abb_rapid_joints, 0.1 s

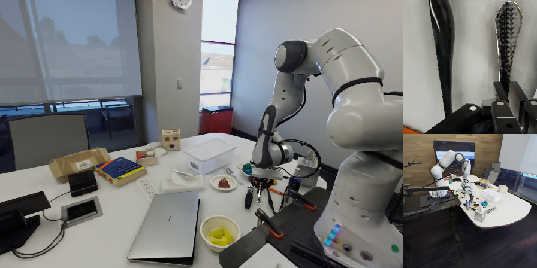R joints -25 48 -2 -134 -11 184 32, 405 -191 28, 1 -1 -100, 75 66 0, 10. Camera -87 580 657, 74 -57 -35, -60 -80 3
MoveAbsJ [-25.3,48.5,-2.0,-133.8,-10.8,183.9,31.7], vmax, fine, tool0;
g_MoveTo 10.0;

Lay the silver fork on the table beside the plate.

MoveAbsJ [-22.5,38.5,0.0,-138.2,-14.8,177.6,29.1], vmax, fine, tool0;
g_MoveTo 0.3;
